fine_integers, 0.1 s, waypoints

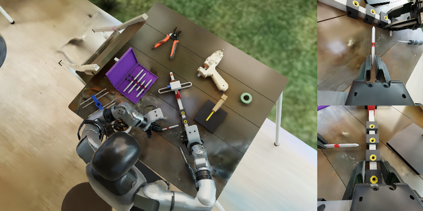R 319 -100 15, 43 56 -70, 78 -62 -2, 32. L 254 8 24, 32 -62 -72, -55 -74 39, 7. Camera 51 -151 1237, 23 19 -96, 61 -79 -1
31867,-9981,1548,-23602,-11224,-9727,3250,25433,849,2357,24079,-6095,6744,712

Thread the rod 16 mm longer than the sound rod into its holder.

31834,-9965,1527,-23565,-11233,-9780,3246,24734,-613,2317,23767,-6192,6236,0
